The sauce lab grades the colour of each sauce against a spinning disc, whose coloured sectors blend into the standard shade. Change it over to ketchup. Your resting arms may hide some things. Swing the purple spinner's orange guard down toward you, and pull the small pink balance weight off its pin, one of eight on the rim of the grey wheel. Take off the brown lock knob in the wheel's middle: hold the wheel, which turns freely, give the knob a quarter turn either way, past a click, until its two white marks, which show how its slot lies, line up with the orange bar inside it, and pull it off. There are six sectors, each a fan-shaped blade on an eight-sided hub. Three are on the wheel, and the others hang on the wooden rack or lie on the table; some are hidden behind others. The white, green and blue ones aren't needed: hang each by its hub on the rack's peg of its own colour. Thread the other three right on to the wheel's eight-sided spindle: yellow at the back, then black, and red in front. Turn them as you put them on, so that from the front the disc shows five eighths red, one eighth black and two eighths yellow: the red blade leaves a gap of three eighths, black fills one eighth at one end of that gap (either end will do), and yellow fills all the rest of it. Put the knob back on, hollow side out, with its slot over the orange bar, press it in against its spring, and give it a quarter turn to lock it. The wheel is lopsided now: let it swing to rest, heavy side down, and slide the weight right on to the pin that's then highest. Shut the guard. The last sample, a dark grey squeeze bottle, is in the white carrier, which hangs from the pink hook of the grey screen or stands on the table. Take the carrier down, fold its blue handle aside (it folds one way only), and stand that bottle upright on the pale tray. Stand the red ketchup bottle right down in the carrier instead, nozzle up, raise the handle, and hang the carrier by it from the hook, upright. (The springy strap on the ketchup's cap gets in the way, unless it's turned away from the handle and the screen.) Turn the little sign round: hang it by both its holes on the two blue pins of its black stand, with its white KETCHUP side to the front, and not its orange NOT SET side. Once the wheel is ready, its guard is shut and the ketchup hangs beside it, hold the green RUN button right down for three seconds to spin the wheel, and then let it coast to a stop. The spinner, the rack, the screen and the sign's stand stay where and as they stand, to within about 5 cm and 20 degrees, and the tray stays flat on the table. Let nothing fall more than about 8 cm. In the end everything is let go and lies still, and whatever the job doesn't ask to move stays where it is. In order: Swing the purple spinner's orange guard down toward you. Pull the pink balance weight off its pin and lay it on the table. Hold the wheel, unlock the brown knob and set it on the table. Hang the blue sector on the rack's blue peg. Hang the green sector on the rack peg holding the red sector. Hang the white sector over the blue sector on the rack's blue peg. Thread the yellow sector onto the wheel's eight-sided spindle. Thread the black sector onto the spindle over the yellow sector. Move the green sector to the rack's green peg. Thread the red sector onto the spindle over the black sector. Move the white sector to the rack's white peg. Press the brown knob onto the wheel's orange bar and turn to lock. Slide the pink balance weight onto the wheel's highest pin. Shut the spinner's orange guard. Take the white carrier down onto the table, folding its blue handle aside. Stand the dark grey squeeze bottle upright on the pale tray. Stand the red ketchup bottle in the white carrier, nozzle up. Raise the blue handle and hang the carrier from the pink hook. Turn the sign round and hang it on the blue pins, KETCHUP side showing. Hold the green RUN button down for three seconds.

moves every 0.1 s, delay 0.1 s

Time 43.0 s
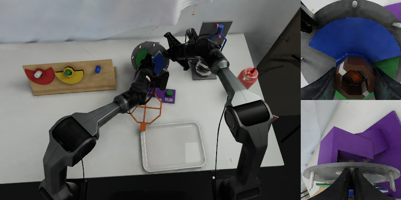C566 R518674385446570547545571446005 L497676376514548587478587455040

L503498499498492485490
L502498499498492487490
L502497499500498496490
L502497498502503506490
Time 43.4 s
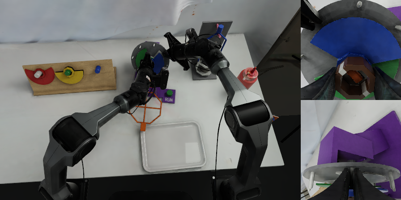C566 R518674385446570547545571446005 L497676376513548587487588454040

L502497498502505509490
L501497497501501502490
L502496496500497494490
L501496495500498496490
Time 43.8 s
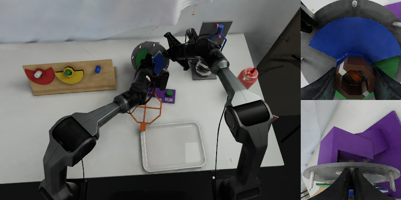C566 R518674385446570547545571446005 L497676376513548587482587454040

L501495494501502502490
L501494493501502503490
L500493491500501501490
L501493491
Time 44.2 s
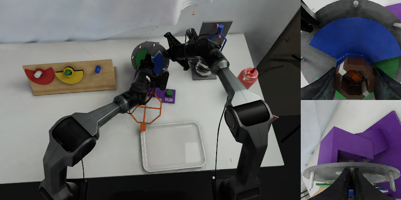C566 R518674385446570547545571446005 L497676376514548587482587455040

L501493491
L501493491
L501493491
L501493491
L501493491
L501493491
L501493491
L501493491
L501493491
L501493491
L501493491
L501493491
L499497496
L498499500
L498500501
L501499500501502504490
L504499499502505509490
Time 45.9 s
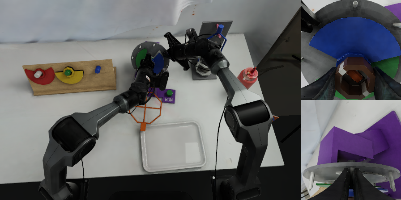C566 R518674385446570547545571446005 L497676376514548587481587455040

L504499499500499499490
L503499499498491485490
L502498499498492487490
L502497499500497496490
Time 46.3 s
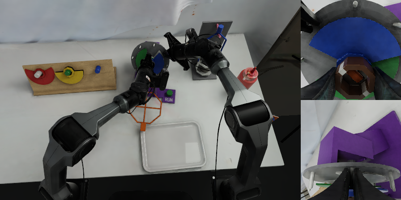C566 R518674385446570547545571446005 L497676376514548587487588454040

L501497498502503506490
L502497498502505510490
L501497497501501502490
L502496496500496494490
